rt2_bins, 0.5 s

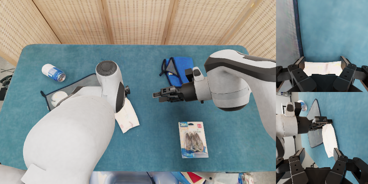R 497 -117 160, -2 87 -50, 1 -50 -87, 62. L 540 81 11, 0 0 -100, 40 -92 0, 74. Camera 286 -21 773, 36 -1 -93, 0 -100 1

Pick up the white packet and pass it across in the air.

0 128 128 128 128 128 128 69 130 131 153 128 130 128 90
